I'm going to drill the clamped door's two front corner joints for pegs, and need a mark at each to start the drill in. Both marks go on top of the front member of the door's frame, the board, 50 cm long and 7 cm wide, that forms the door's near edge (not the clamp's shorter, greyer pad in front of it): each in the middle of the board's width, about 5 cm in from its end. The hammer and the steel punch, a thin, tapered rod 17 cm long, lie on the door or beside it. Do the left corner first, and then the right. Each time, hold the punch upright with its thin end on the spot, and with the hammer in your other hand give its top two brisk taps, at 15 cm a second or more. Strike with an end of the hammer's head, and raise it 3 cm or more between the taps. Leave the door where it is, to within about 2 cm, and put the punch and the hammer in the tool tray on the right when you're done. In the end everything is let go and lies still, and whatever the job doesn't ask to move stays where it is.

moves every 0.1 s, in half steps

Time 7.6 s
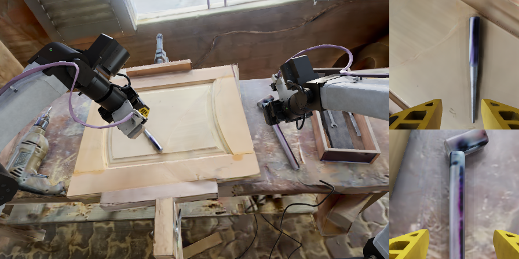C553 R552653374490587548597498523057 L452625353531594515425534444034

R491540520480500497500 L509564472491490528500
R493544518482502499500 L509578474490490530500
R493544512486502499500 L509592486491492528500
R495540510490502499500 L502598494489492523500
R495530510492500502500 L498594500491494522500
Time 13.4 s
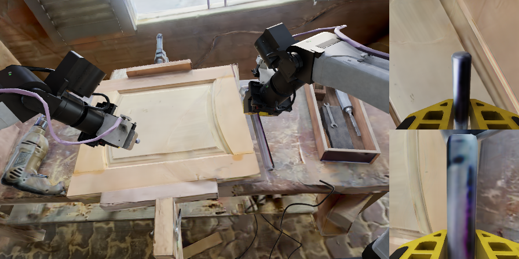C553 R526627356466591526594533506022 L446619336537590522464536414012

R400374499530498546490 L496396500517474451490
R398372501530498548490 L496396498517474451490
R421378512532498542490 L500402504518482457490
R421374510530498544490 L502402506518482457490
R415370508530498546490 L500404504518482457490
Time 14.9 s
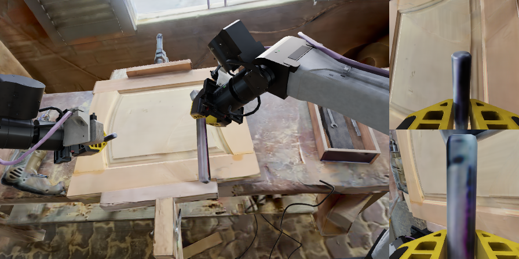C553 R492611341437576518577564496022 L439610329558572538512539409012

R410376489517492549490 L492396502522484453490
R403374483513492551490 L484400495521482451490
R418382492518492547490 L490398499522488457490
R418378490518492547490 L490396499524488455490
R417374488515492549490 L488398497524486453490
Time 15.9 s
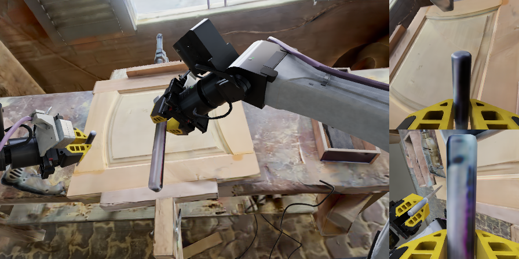C553 R471600329423564508562577485022 L432607324568553551540530414012

R425366478515490551490 L482404495524488455490
R425362472513490553490 L482400495524488453490
R425356470513490553490 L480404495525488451490
R437364483517492551490 L482410495524490457490
R433358472515490553490 L478410493524490455490
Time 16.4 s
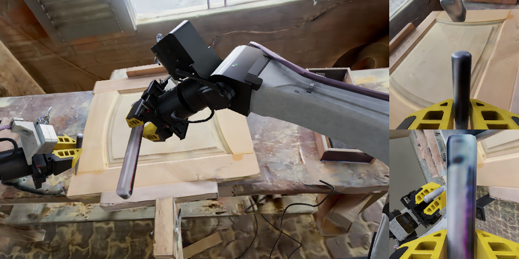C553 R462595322418557502555581480022 L428607321570544556552522418012

R430354464511488555490 L478408493525488451490
R441360475515490553490 L480412493526490459490
R436352467513488555490 L478412491526490457490
R453362478517490551490 L486408497528494463490
R445354471513490555490 L478416493526490459490
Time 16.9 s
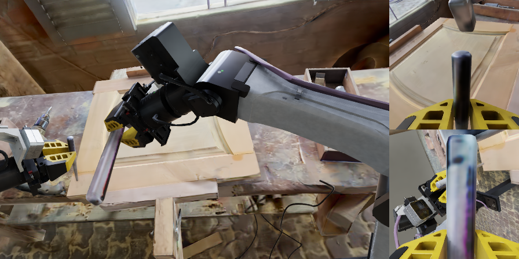C553 R454590317414550497549583474022 L424607320571535561560514421012

R457364478517490551490 L484412495526494465490
R446354467513488555490 L478416493526492459490
R455358474515488553490 L482412497528494465490
R448348463511488557490 L476418493526492459490
R461354472515488555490 L484412493528494465490
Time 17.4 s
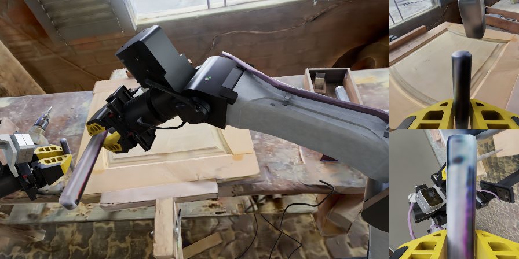C553 R448586312411545492545584469022 L421608319571528564566505425012

R471360478519490551490 L488412495528496469490
R481368487521490549490 L492408498529498475490
R469362482517490551490 L486416495530496472490
R457356472515488555490 L482426493528494469490
R459358472517488553490 L482426491528494471490
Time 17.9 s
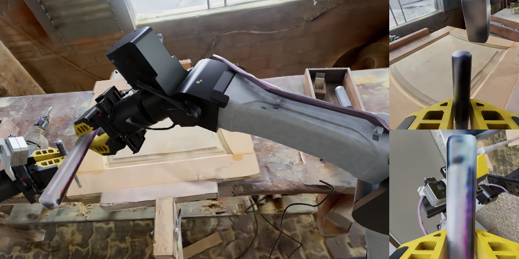C553 R443584310409540490541584465022 L420609318571523566568500427012

R462358466515488555490 L484422493528494471490
R475360473517488551490 L486414497529496473490
R471362480519490551490 L486420497529496475490
R469366486521492551490 L486426499529496477490
R469372486521492549490 L490430495529498479490
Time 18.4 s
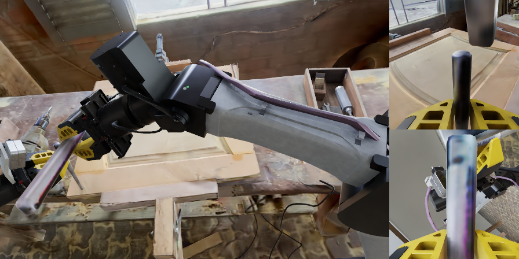C553 R438582307408537486539584463022 L419611317571520567569496428012

R471376484522492547490 L490430495529498479490
R473376483522492547490 L490426495531498480490
R477374485524494547490 L490428497529498481490
R479372485524494547490 L490432497529498481490
R479370487524494547490 L490436497527498483490
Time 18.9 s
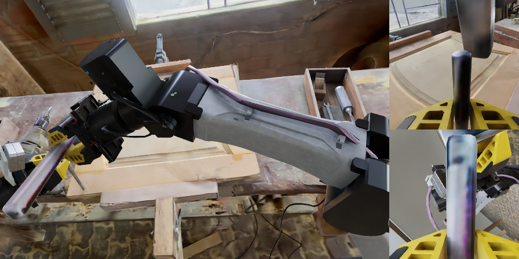C553 R434583305408536485539584462022 L419611317571516568570496428012

R483370489524494547490 L492436496527498485490
R488372491524496545490 L492436496525498485490
R494376492524496545490 L492436496523498487490
R496376492524496545490 L492436496523498487490
R496376492524496543490 L492438496523498487490
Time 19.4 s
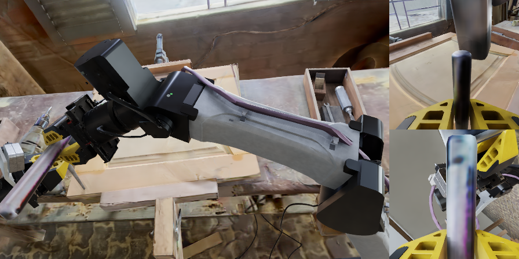C553 R433583305408535484538585462022 L419611317571515568570496428012

R496376492524496543490 L492436496523498487490
R496378494524496543490 L492440498523498487490
R496390496522496541490 L494450500518498491490
R498408498518498535490 L496468502512498493490
R502424498515498529490 L498482502506500496490
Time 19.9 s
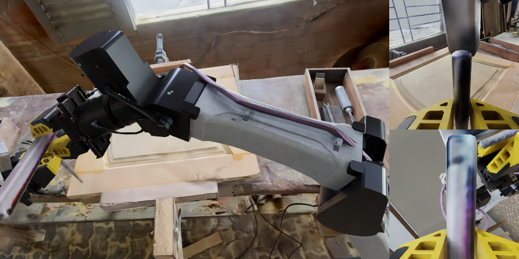C553 R431576305405528485531589467022 L418604317572506569570498428012

R504434498511498525490 L500490502
R506442496509498520490 L500496502
R504454496507498514490
R502474498504500508490
R498494502
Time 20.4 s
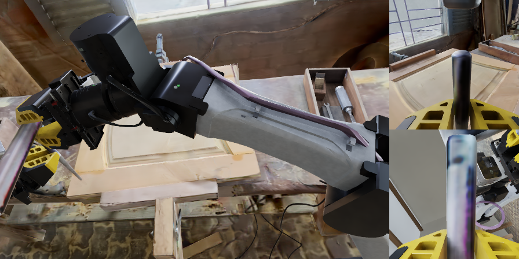C553 R432566304403517485521594473022 L418603317571504570570499429012

R496510504
R496514504
R498514504
R498514504
R498514504
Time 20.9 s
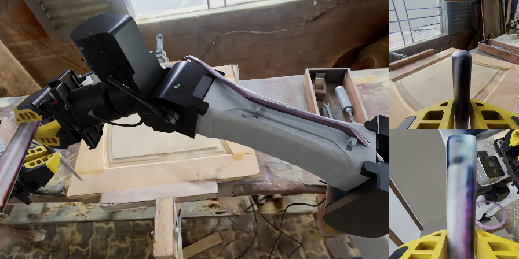C553 R432566304403517485521594473022 L418603317572504570570499428012

R496514502
R498514502
R498512502
R498512502
R498512502
R498512502
R496510502
R496508502
R498508502
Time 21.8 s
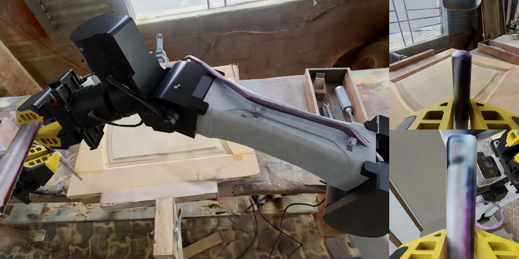C553 R432567304403518485522594472022 L418603317572504570570499428012

R498506502
R496506502
R496506502
R498508502506500504490 L498514500
R498508502514500509490 L498528500502500498490
R494510492519500513490 L498538500
R497496478525500517490 L498546498502500498490
R500468466529498524490 L498542496
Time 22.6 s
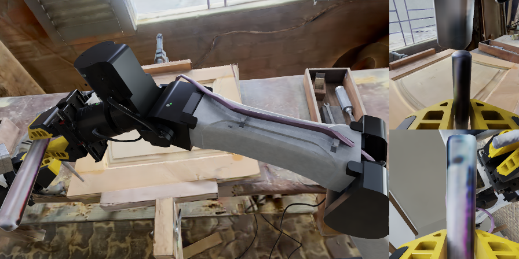C553 R429578304403522486525593475022 L417606317571503570570499429012

R504440460534498532490 L498534496
R508420460536498538490 L498528496
R512418465538500538490 L498526496
R508416460530498536490 L498530496
R508424462523498529490 L498530496
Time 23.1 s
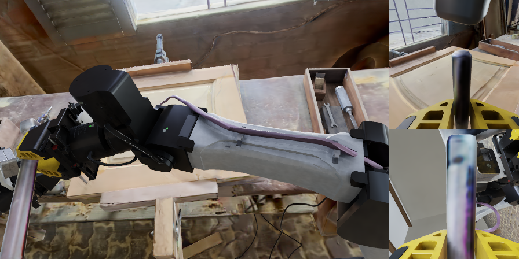C553 R427577296402515486517598488022 L417610318571503570570499429012

R509434474517500523490 L498528496
R515446491513502517490 L498526494
R514480509498504506490 L498524494
R509512518482504495490 L498524494
R503538524469504486490 L498524494
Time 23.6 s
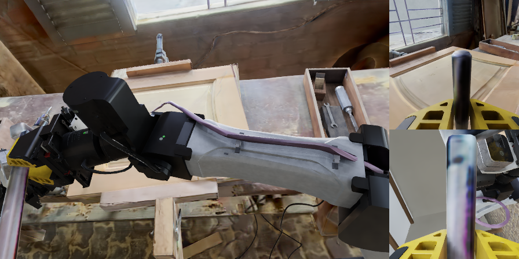C553 R426576294402513485515598487022 L417610318571501570570499429012

R499558528459502480490 L498524494
R490580538453502474490 L500524496
R482602541450502467490 L500524498
R489562519477500481490 L500522498494500504490
R502526498500500492490 L502518496
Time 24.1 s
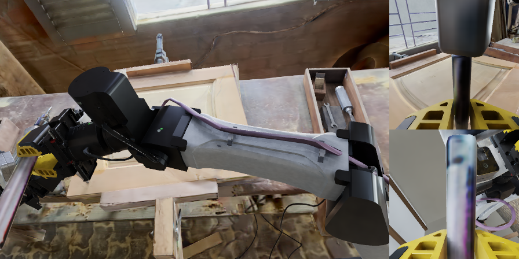C553 R425579298402515484519593468022 L417610317571498570570499429012

R511504485520500501490 L502518496496502504490
R517476481534502510490 L502522498496502506490
R523446477543502518490 L500520498496502504490
R527414477549502527490 L502516498494502504490
R525410485541502526490 L502516500494500504490
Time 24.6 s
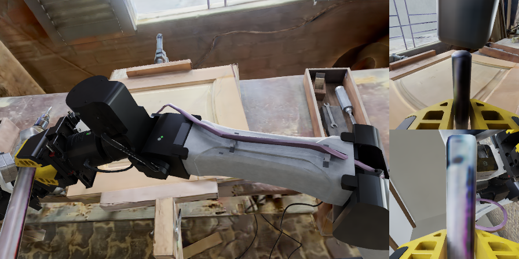C553 R426580295402516485518597483022 L417610317571498570570500429012

R524414491531502524490 L500516500494500504490
R518456503507502512490 L500516500494500504490
R509498515486502499490 L500516502494500504490
R503530522471502488490 L500516500494500504490
R497558526461502480490 L500516500494500502490
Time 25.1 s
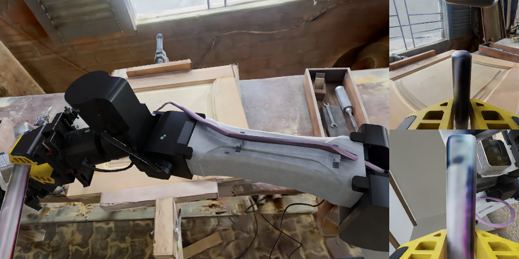C553 R427577295402514486516597481022 L417610317572498570570500428012

R488584533453502472490 L500514500494500502490
R482604539450500467490 L500512500
R489560519475500481490 L500512500
R504526498500500492490 L502512500
R504532492505500490490 L502512498
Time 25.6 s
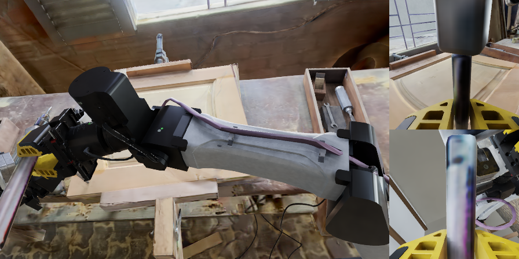C553 R425579298402515484519593469022 L417610317571498570570500429012

R511510491516500499490 L500512500
R515490487522502503490 L500512500
R517476485528502507490 L500512500
R517472489522502507490 L502512498
R521458489521500511490 L502512500
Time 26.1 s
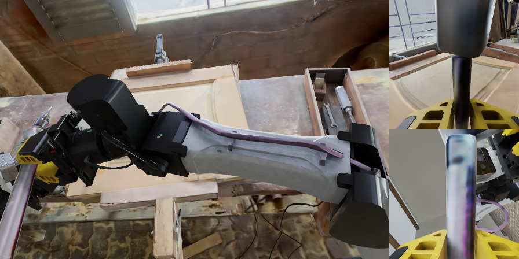C553 R425581296402516485519595477022 L417610317571498570570500429012

R522446491523500515490 L500512500
R523436489523500517490 L500512500
R523430489523500519490 L500512500
R523428489521500519490 L502512500
R521428489521500519490 L500512500
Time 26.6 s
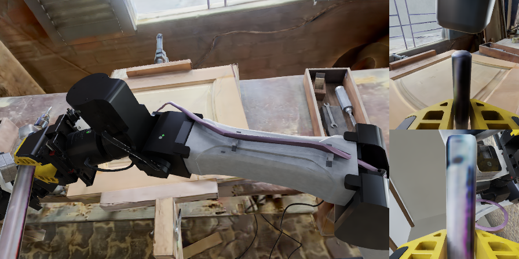C553 R426579296402515486518597484022 L417610317571498570570500429012

R520428491521502521490 L500512500
R520426491521502521490 L500512500
R520428491519500521490 L500512500
R520432493515500519490 L502512500
R520436495513500519490 L502512500
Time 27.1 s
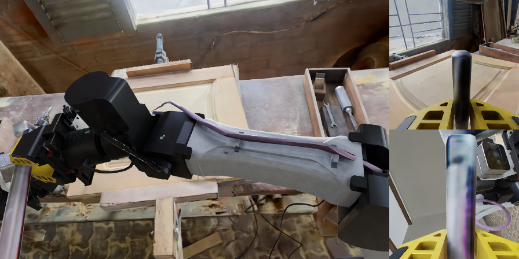C553 R426577295402514486515598489022 L417610317571498570570500429012

R518440495511500517490 L502512500
R518440495511500517490 L500512500
R518442495511500517490 L500512500
R518444495509500516490 L500512500
R514458497507502512490 L500512500
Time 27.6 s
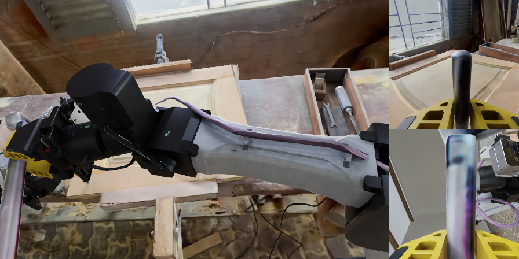C553 R428570294401508487509599493022 L417610317571498570570500429012

R506482500504502506490 L500512500
R496510502 L502510500
R490530503498500492490 L502512500
R490538503497500490490 L500512500
R490534501497500490490 L500512500
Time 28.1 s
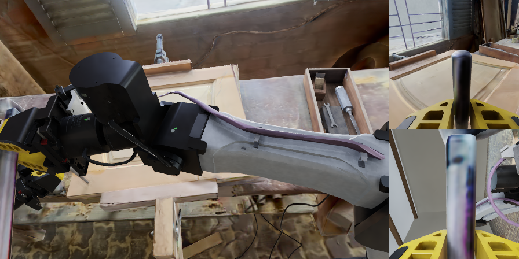C553 R430565294401503487504600496022 L417610317571498570570500429012

R490534501497500490490 L500512500
R490530501496500492490 L502512500
R490526501496500494490 L502512500
R492522504 L502512500
R492520504 L500512500
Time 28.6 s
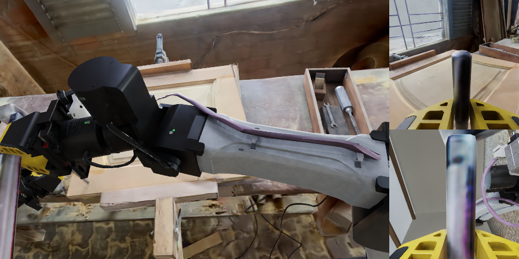C553 R429568294401506487507600495022 L417610317571498570570500429012

R496514502 L500512500
R498504502 L500512500
L500512500
R500494500 L500512500
R502492500 L500512500
R502492500 L500512500
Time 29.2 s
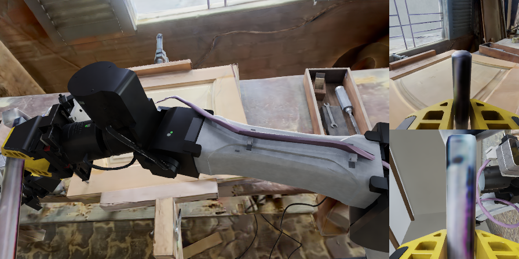C553 R429570294401508487508599494022 L417610317571498570570500429012

R520490505 L500490502
R538488508 L500472502
R563482513 L504444502
R589456515 L508422502
R607418524503502512490 L522406509504506498490
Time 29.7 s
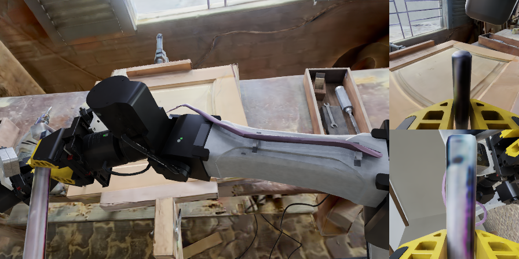C553 R434580296402516488517598490022 L417611317571510569570497428012

R613392526505502516490 L533390514510508495490
R613392522505502516490 L551382521516512491490
R609414518501500510490 L565372523523516485490
R603446515498500502490 L575370526529518481490
R597472517494500496490 L581366526531518480490
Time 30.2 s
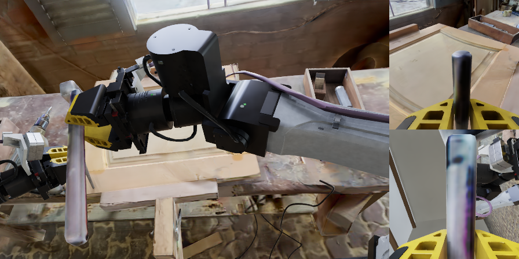C553 R453565304401509494510599491022 L428612320576525560563492423012

R570488508494498494490 L559364521535512476490
R570492506494500494490 L563360523535512474490
R550488495 L541362518538508472490
R566484497494498498490 L561362525536512472490
R554476495 L545364520538508472490
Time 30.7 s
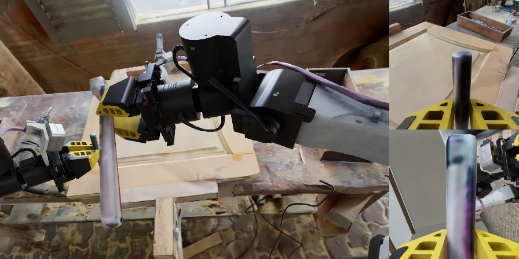C553 R462566308401514496514598487022 L437611322580528553557490418012

R570474502496500502490 L563362523536510472490
R554474497 L547364518538506470490
R568478498498500502490 L563362523536510470490
R578478498496502500490 L575366528536512470490
R566484495 L565364527536510468490
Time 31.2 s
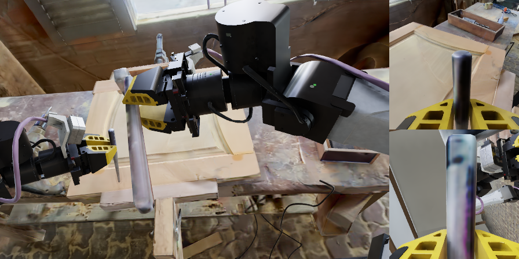C553 R472565311401514500514598484022 L447610324583531546551489415012

R572482498496502500490 L573364524536512468490
R551484491 L549362519538506466490
R535492486 L539360518538504466490
R547494490496498498490 L551362521538506464490
R541498490 L547364522538506464490
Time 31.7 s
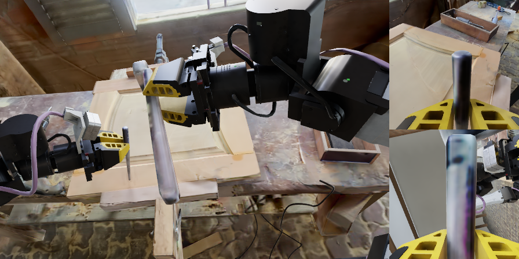C553 R479563312401514503514598483022 L454610325585531542547488413012

R537496490 L543364520538504464490
R550490493496502500490 L553364521536506464490
R543490488 L547360520536506464490
R537492488 L543360520536504464490
R549492491498500500490 L555364519536506464490
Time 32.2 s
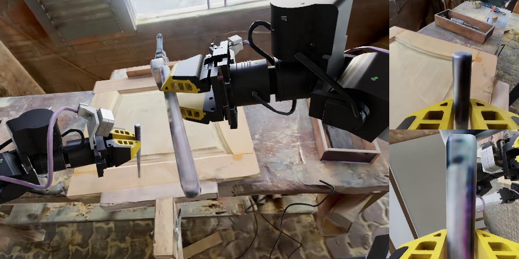C553 R485563313401515506514597481022 L460610326587531539544488411012

R541496490 L549364519536506464490
R560500495496504500490 L571366522536508464490
R574502494494506500490 L581370522534510462490
R561500489494504500490 L571366520536508462490
R565500487494504500490 L577368518534510462490
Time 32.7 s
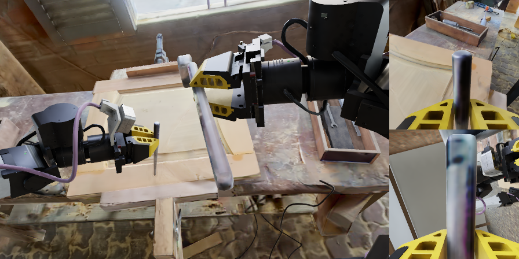C553 R496563315402515513512597478022 L470611328589531534539488409012

R541500484 L553364517534506462490
R527506483496496498490 L543360518534504460490
R539510486494500498490 L555368515534506460490
R559514489492504498490 L579372516534510460490
R555512489492504498490 L573372516534508460490
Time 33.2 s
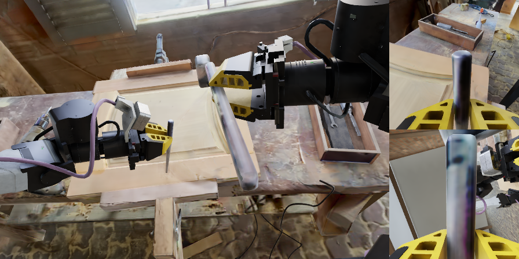C553 R503564315403516517512596476022 L479611329591530530535488407012

R561508483494506498490 L580374510532510460490
R561510479494506500490 L582372510532510458490
R547516478492502498490 L571366512534508456490
R551520481490504497490 L578372508532510456490
R549522479490504497490 L582378504532510458490
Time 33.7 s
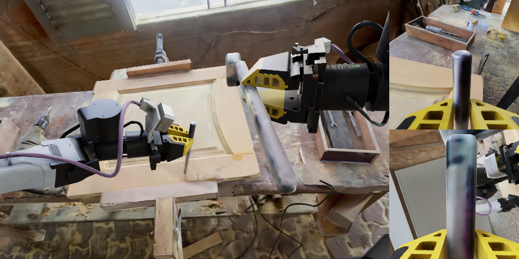C553 R513563314404515523509596474022 L489613328592529525529488405012

R539524480490502497490 L572370510532508456490
R539524476490502497490 L576374502532508456490
R538522472490500499490 L580380500530510456490
R529522477490498499490 L570380504530508458490
R525524477490498499490 L570386500528508457490
